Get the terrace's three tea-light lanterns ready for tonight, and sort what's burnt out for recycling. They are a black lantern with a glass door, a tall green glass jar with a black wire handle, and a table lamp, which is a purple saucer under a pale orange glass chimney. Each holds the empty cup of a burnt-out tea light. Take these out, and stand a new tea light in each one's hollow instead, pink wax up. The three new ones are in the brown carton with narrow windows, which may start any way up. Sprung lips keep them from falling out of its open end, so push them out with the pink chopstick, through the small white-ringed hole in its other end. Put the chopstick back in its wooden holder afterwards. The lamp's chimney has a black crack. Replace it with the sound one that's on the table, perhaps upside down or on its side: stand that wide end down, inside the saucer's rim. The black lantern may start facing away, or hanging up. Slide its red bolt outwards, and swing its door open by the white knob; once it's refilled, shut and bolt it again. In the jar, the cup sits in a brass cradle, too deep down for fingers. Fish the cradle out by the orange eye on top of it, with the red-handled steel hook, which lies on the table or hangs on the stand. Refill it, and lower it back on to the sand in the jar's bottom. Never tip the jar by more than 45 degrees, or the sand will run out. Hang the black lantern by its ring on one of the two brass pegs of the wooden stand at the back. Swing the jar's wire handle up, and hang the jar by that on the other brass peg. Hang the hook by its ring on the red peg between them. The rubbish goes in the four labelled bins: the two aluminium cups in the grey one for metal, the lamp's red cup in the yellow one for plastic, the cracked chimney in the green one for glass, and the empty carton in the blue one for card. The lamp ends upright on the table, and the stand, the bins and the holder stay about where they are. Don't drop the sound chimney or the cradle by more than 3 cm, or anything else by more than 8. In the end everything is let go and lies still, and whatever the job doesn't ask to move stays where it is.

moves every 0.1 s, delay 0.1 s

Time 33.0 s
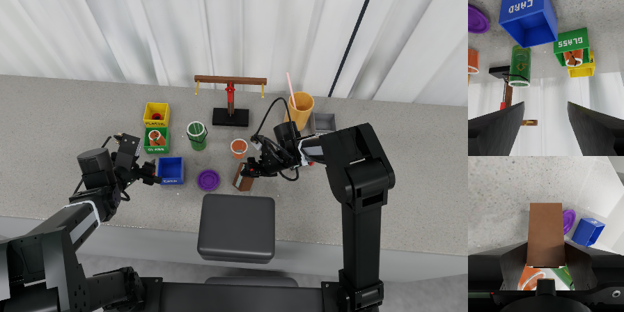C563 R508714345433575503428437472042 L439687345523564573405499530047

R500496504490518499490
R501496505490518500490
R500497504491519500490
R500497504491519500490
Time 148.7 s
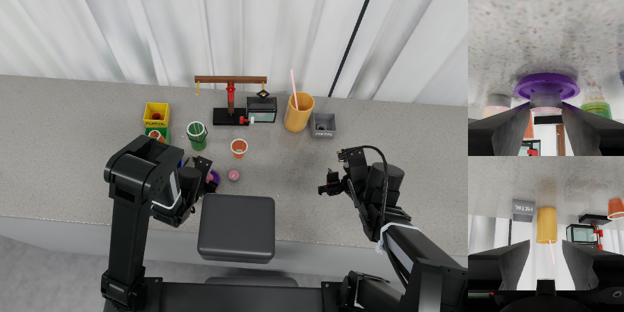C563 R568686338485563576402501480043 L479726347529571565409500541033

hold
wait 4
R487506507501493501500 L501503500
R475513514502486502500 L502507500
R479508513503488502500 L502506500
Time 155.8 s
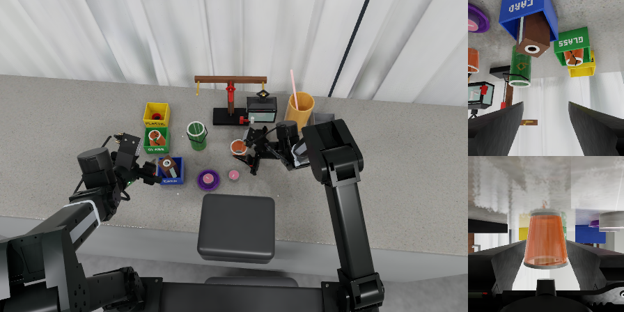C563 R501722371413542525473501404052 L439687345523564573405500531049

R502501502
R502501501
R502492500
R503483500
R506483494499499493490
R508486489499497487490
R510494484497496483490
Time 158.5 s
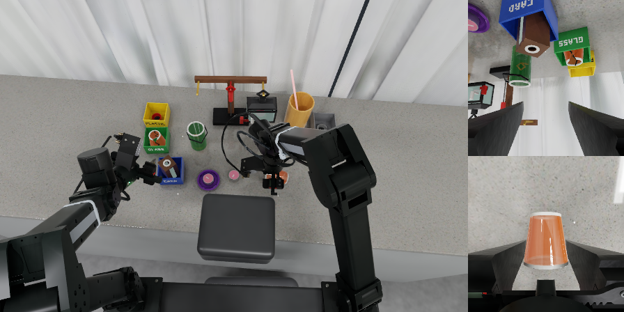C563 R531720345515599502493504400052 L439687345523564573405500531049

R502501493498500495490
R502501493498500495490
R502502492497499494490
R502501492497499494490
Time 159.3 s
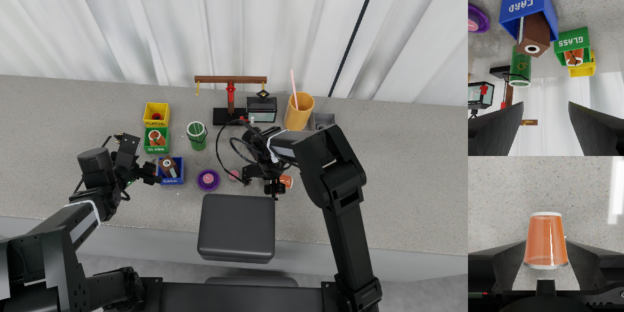C563 R535721341529596500495502400052 L439687345523564573405500531049

R497499497
R497500497
R497500497
R497500498
R497499498
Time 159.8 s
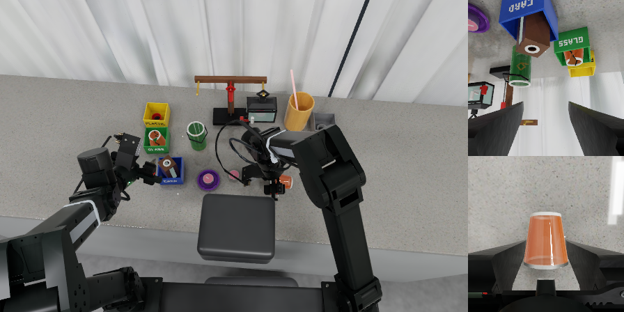C563 R535721341530595500495502400052 L439687345523564573405500531049

R498500499
hold
hold
hold
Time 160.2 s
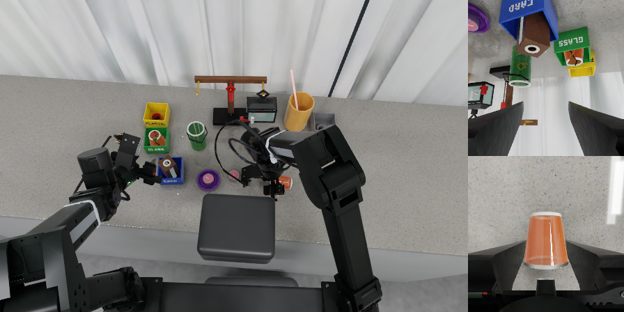C563 R534721341529596500495501400052 L439687345523564573405500531049

R500507501
R500513501
R500515501
R501514501
R501508501
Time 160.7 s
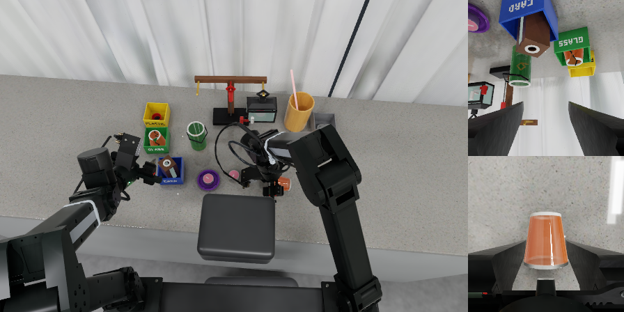C563 R534725341529596500495501400052 L439687345523564573405500531049

R501504500
R501502500499500500524
R501502499499500500524
R501501499499500500516
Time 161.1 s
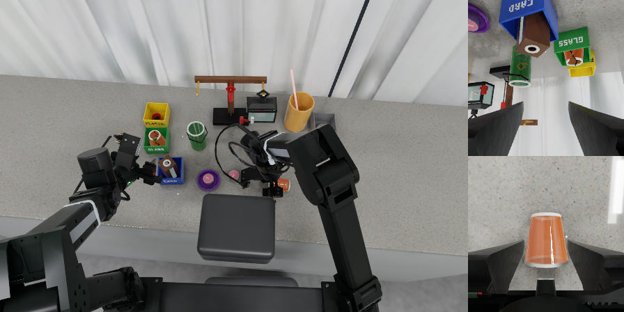C563 R534726341529596500495501400065 L439687345523564573405500531049

R501501499
R501501499
hold
hold
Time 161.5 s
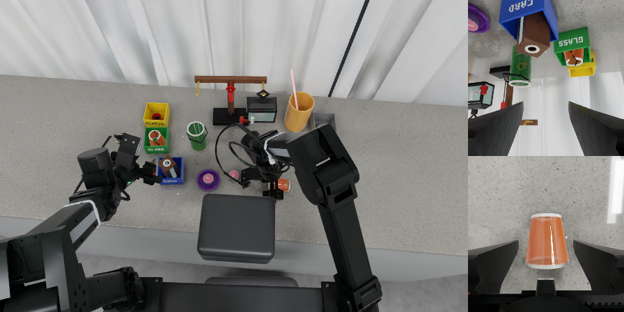C563 R534727341529596499494501400074 L439687345523564573405500531049

R496487499
R491474499
R488465500501502501500
R488464501502505501500
R495477499501513502500
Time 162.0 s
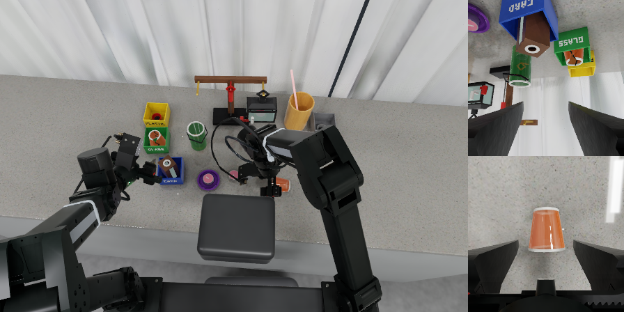C563 R531718341529596499494501400074 L439687345523564573405500531049

R500488498501519503500
R503496499502522503500
R502497501503523503500
R500497501503523503500
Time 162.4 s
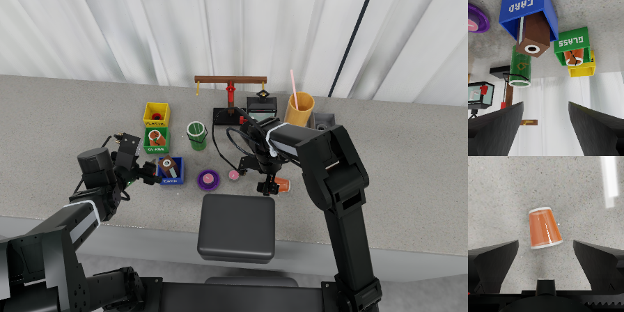C563 R531714340525597494472501404074 L439687345523564573405500531049

R501497501503523504500
R502497501503523504500
R502497501503523503500
R501497502503523503500
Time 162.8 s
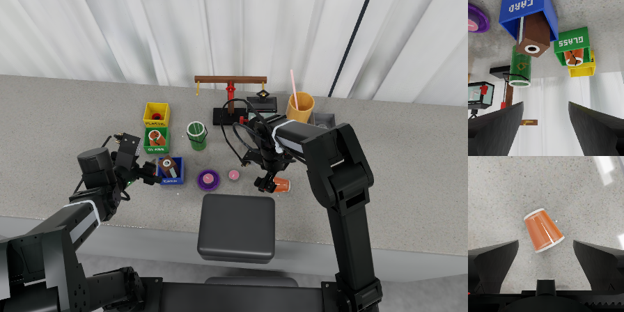C563 R532714340519598490446502416074 L439687345523564573405500531049

R501498501503523503500
R501498502503524504500
R501498502503523504500
R501497503504523503500
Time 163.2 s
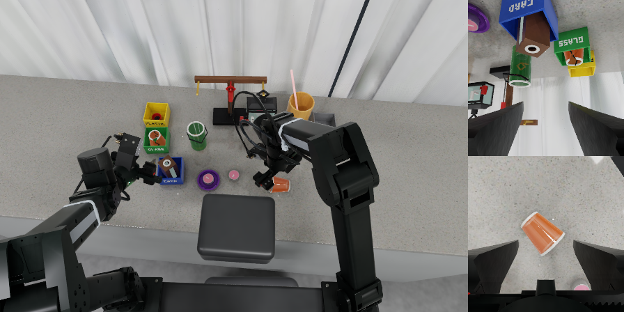C563 R533714340512598487425501434074 L439687345523564573405500531049

R501497503504523503500
R501497503504523503500
R502498503503523503500
R502498504503523503500
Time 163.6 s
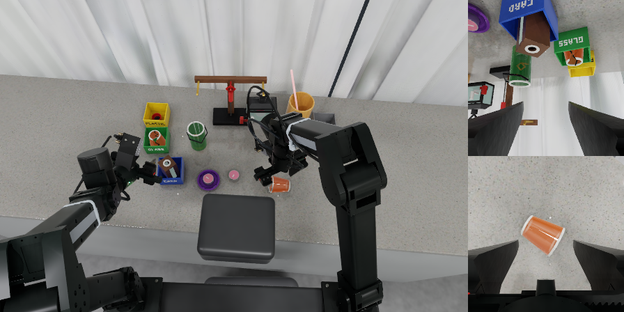C563 R534714340505599487409499458074 L439687345523564573405500531049

R501498504504523503500
R501497504504523503500
R501497504503523503500
R502498504503524503500
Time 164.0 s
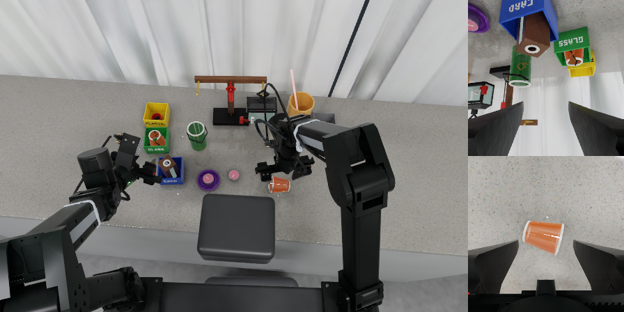C563 R535714340498599488401496485074 L439687345523564573405500531049

R503498504502524503500
R502497505501523503500
R502497505501523503500
R502498503501523503500
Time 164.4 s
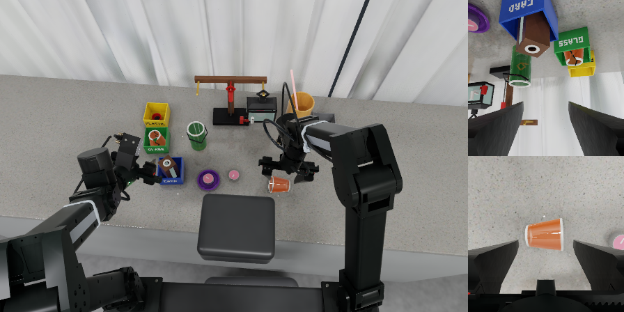C563 R536714340491599489401492514074 L439687345523564573405500531049

R503498503500523503500
R503497504500523503500
R503497504500523503500
R503498504499523503500
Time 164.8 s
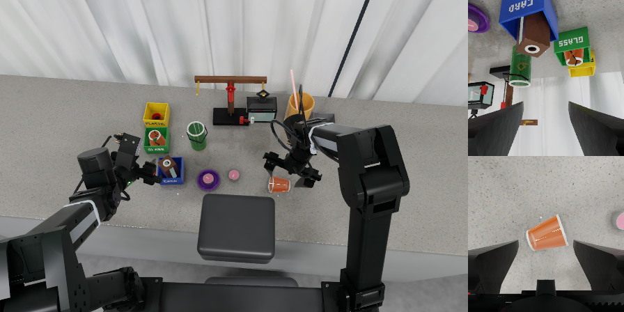C563 R537714340484598490409489541074 L439687345523564573405500531049

R503498504499523503500
R503498504498523503500
R503498504498522503500
R504499504498522503500
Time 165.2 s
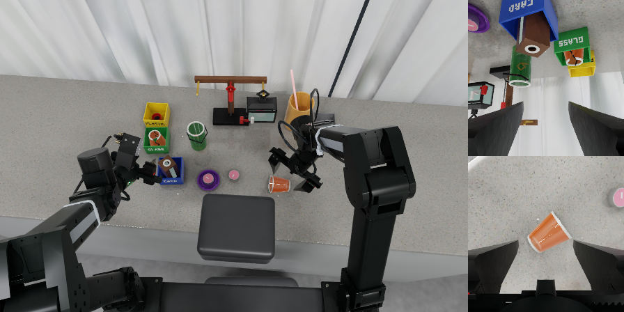C563 R537714340477597492425488565074 L439687345523564573405500531049

R504499503498522503500
R504499504497523503500
R503500504497522503500
R504500504496522503500
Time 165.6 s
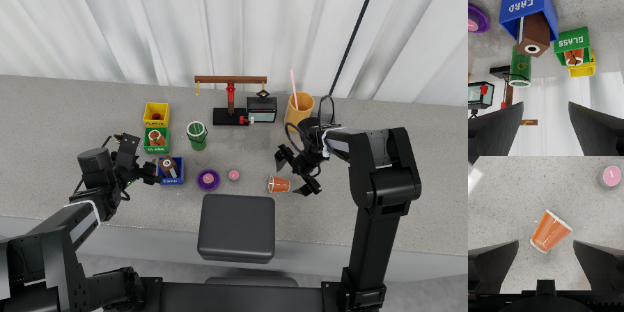C563 R539715340470595494446489583074 L439687345523564573405500531049

R504501503496522503500
R504501503496522504500
R504501503496522504500
R504501504496522504500
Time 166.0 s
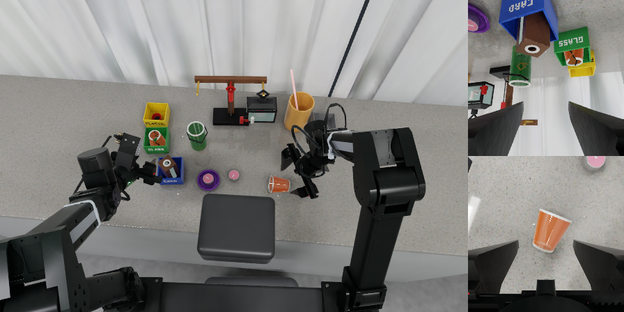C563 R540716340464593496471492595074 L439687345523564573405500531049

R504501504496522503500
R503501503496521503500
R504500503496520503500
R503499503498513502500
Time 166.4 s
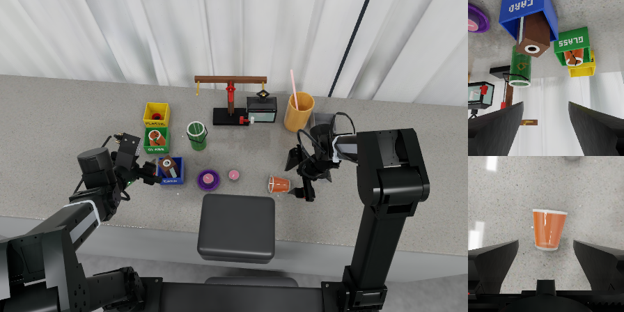C563 R541717340459591500497498600074 L439687345523564573405500531049

R502498503500506500500
R501498503
R501499502
R501499502
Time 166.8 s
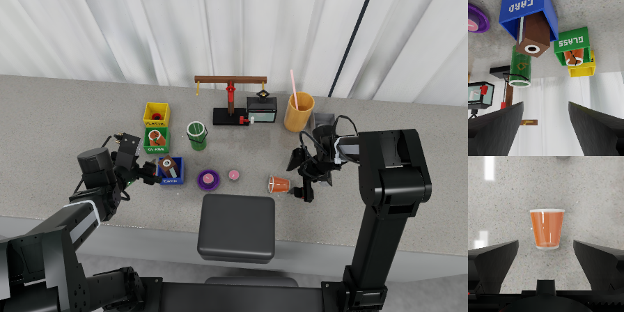C563 R541717341457590502505500600074 L439687345523564573405500531049

R501499502
hold
hold
hold
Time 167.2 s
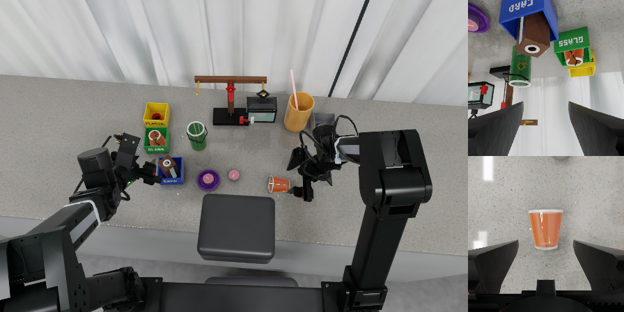C563 R541716341457590503505500600074 L439687345523564573405500531049

hold
hold
R495508500
R490517501500499500500
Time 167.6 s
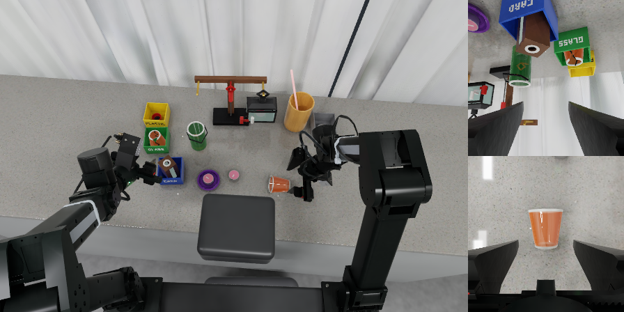C563 R541717341458591503505499600074 L439687345523564573405500531049

R489521501
R492520501
R493519501
R492519501
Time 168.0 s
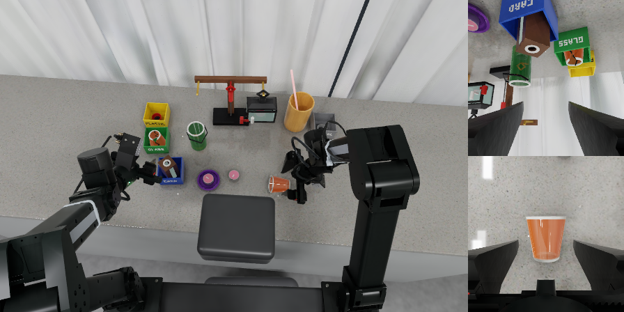C563 R537723341458591502504499600074 L439687345523564573405500531049

R495512501
R498506500
R500502500500500500463
R500502500499500500463
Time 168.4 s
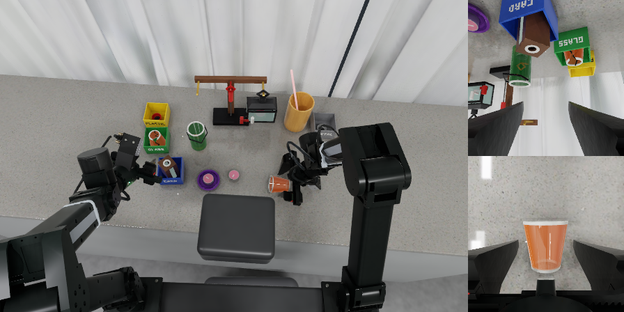C563 R535727342458591503504499600068 L439687345523564573405500531049

R501503499499500500476
R500502499499500500490
R500502499499500500490
R501502499499500500490
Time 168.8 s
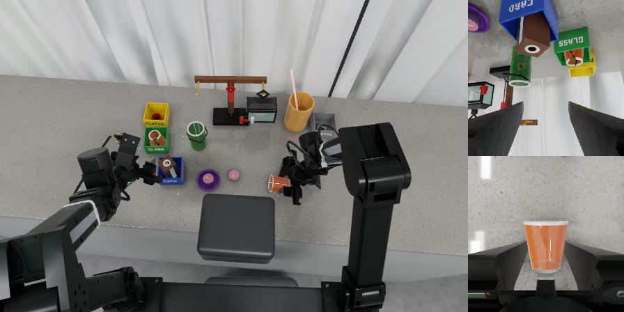C563 R535727342458591503504499600048 L439687345523564573405500531049

R501502499
R501502498
R500492498500499500490
R500482498
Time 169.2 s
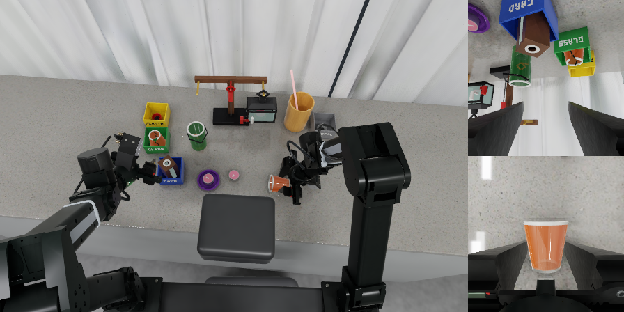C563 R535727342458591503504499600048 L439687345523564573405500531049

R494478499506493501490
R489479502511487503490
R485483502513483504490
R483483504515482504490
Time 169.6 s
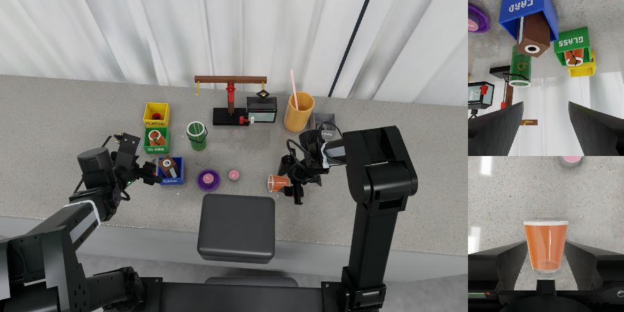C563 R534721341457590504495493600048 L439687345523564573405500531049

R482483505516482505490
R483483505516482505490
R483483505516482505490
R483483505516481505490
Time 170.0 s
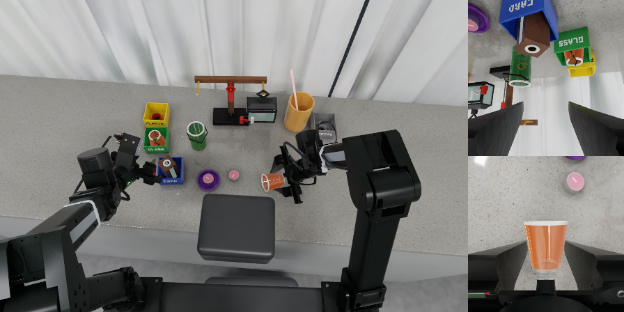C563 R529717341452587509475477594048 L439687345523564573405500531049

R482484505516481505490
R483485505516482505490
R482485505517482504490
R482486505517482504490
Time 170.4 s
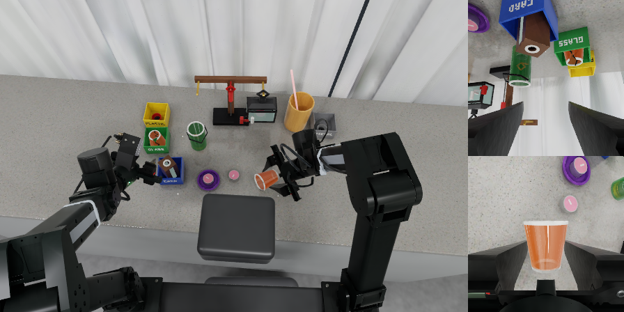C563 R523714342446583512458461582048 L439687345523564573405500531049

R482487505518482505490
R483488505518482505490
R482488505518482504490
R482489506519482504490
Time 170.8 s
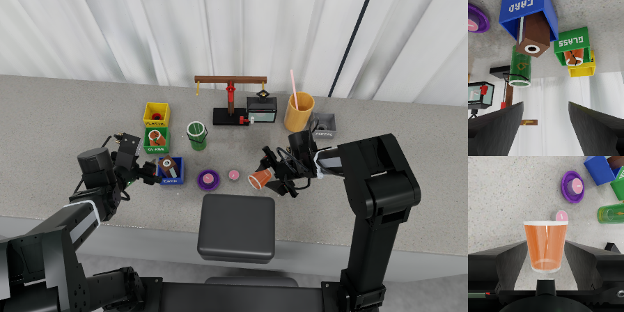C563 R518712342440579515444446563048 L439687345523564573405500531049

R482490505519482505490
R482491505519483505490
R482492504518483504490
R482492504519483504490
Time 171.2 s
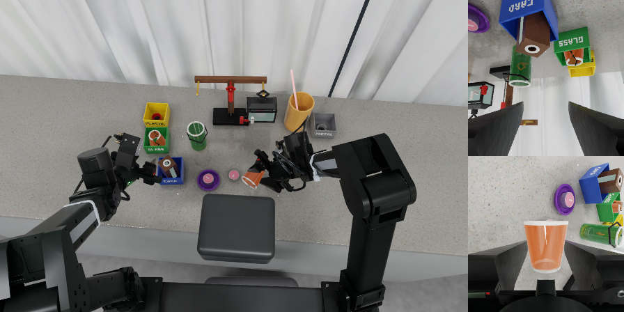C563 R513710343435574517436434539048 L439687345523564573405500531049

R483493504519483504490
R482493504519483505490
R482492504519483505490
R482491503520483504490
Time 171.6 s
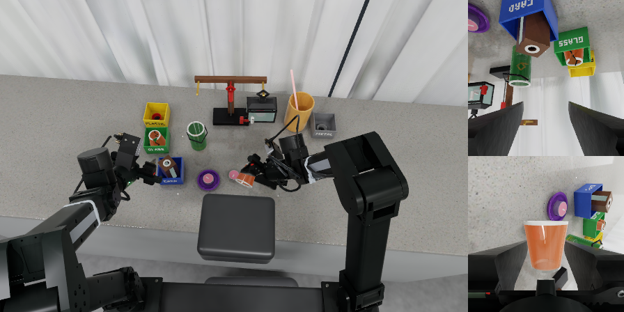C563 R508711344429568518433427513048 L439687345523564573405500531049

R482491504521483504490
R482492504521483505490
R482492504521484505490
R481491504521484505490
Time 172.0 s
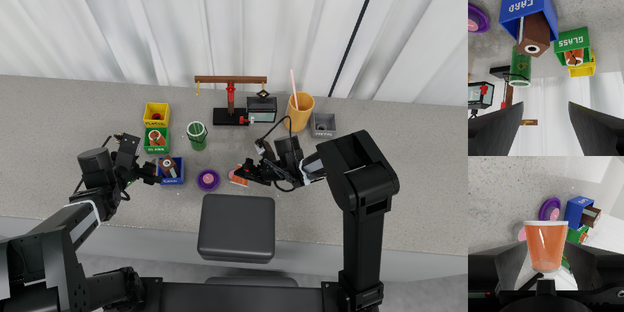C563 R503711344424562518435425485048 L439687345523564573405500531049

R481490505521484505490
R482491504521484505490
R482491504522484505490
R482491503522484505490
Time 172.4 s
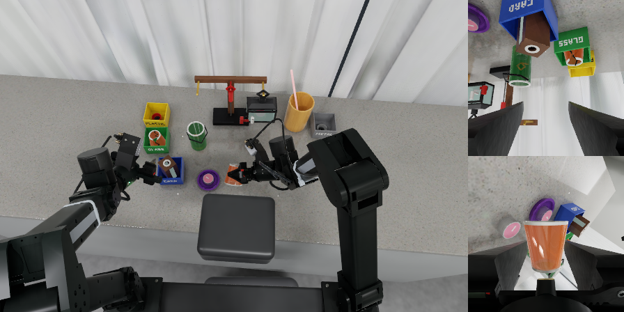C563 R497711344419556517442429459048 L439687345523564573405500531049

R482491503522484505490
R482492503522484505490
R482493503522485506490
R482493502522485506490
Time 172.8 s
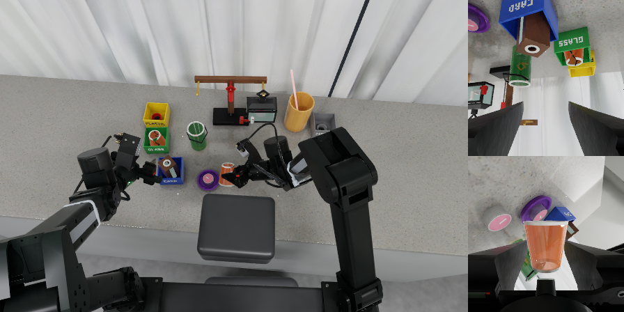C563 R492712345415550515453440435048 L439687345523564573405500531049

R482493502522485506490
R482493502523485506490
R483494502523486506490
R483494501522486506490
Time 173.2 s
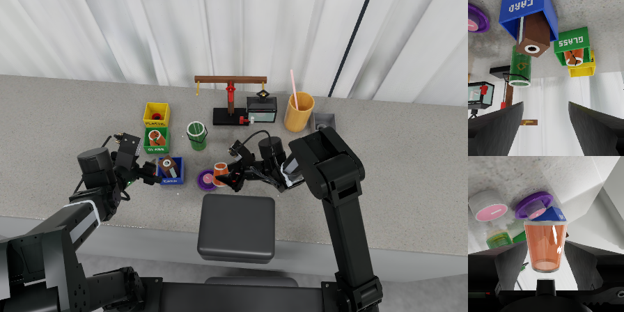C563 R487713345411543512467455417048 L439687345523564573405500531049

R483494501522486506490
R483494501522486506490
R489494500516490505490
R490493499514491505490
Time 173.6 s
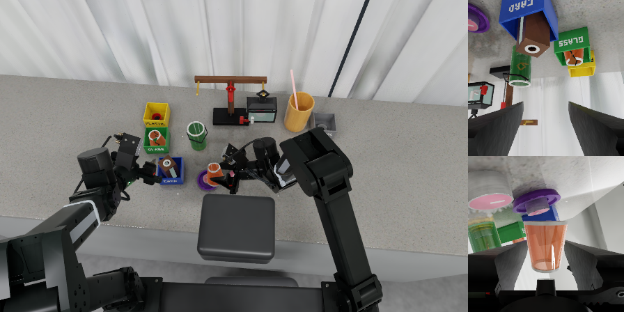C563 R482714346408537509481474405048 L439687346523564573405500531049

R490493500514491505490
R489494499514490505490
R491494499511492504490
R491494499510493504490
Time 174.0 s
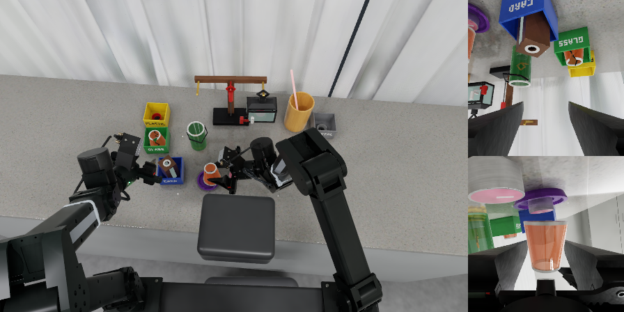C563 R480715346406534506489486402048 L439687346523564573405500531049

R491494499512492504490
R490494498513491504490
R493493498509493504490
R496493498505495503490
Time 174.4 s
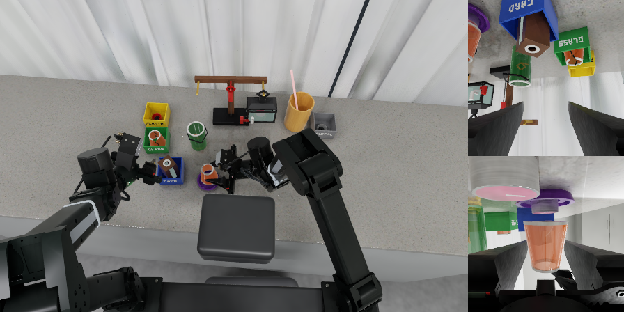C563 R477716346405532504495497400048 L439687346523564573405500531049

R497493498503497503490
R498493498503497503490
R498493498502497503490
R498493498502497502490
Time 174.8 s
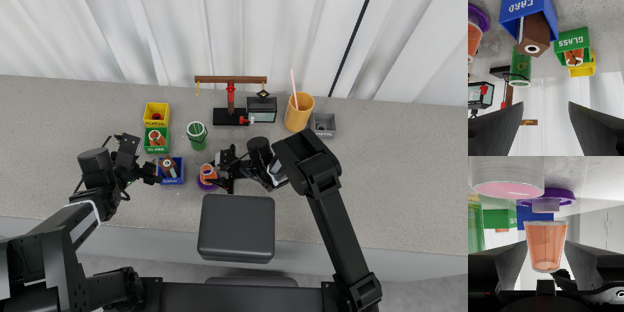C563 R477715346405531503497499400048 L439687346523564573405500531049

R498495499
R499496500
R499496500
R499497500
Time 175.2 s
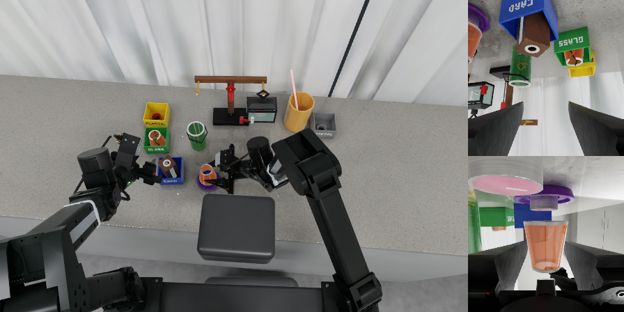C563 R477715346405530501498500400048 L439687346523564573405500531049

R499498501
hold
hold
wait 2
R500508500 L511500511504503498486
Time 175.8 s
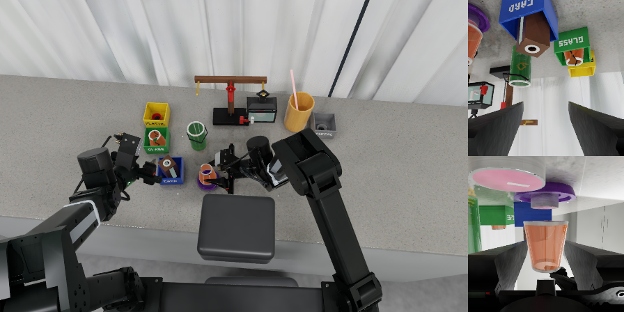C563 R477714346404529501499500400048 L439687346523564573405500531049

R501516501501500501490 L522499521508505495486
R502522500 L526497526510506494492
R503516499 L527494528512506494500
R502506501 L527494529512506494500
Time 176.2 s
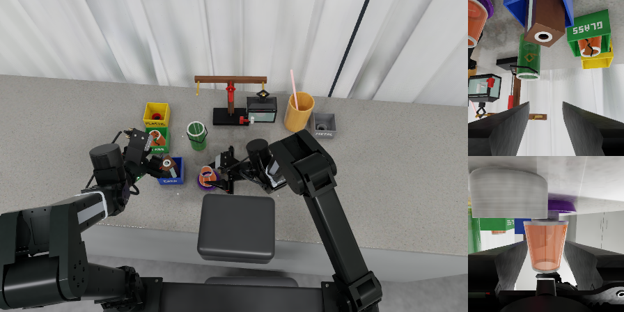C563 R477719346404529501499501400048 L446688352531557576407502536036

R501502501 L528494530512507493500
R502503500 L518495519508504495500
R502506500 L518496518508504495500
R502509500 L523497523510506495500
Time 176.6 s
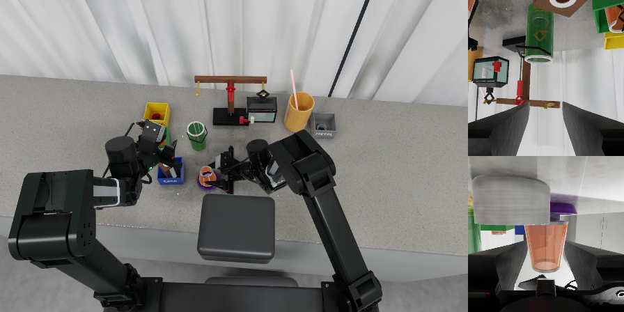C563 R476719346404528501499502400048 L455687362539545580410503543036

R502510500 L528497527511507494500
R502507500 L519496517508505495500
R502504501 L519496517508504495500
R501503501 L523499522509505495500
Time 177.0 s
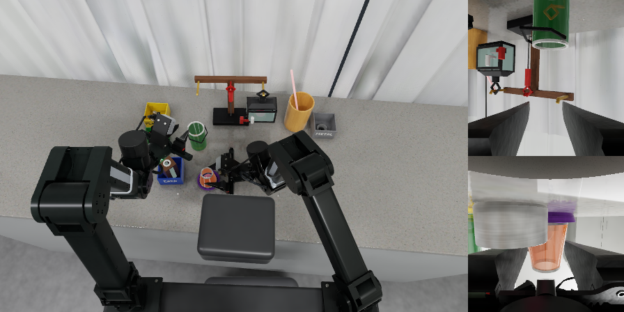C563 R477721346404528501499502400048 L463686370547533582413503549036

R501503500 L528499525510507494500
R501503500 L518498515507505496500
R501503499500501500525 L517503515507504496500
R501502500500501500525 L521508520508505495500
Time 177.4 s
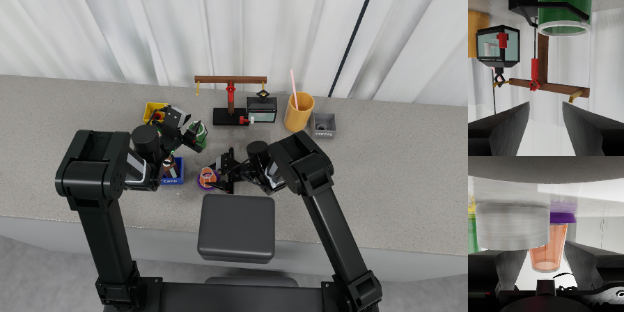C563 R477721346404528502499502400052 L471686378554521581417502555036

R501502500500500500517 L526512523509506494500
R501503500 L518506514506505495500
R501502500 L517508514506504496500
L520512519507504496500
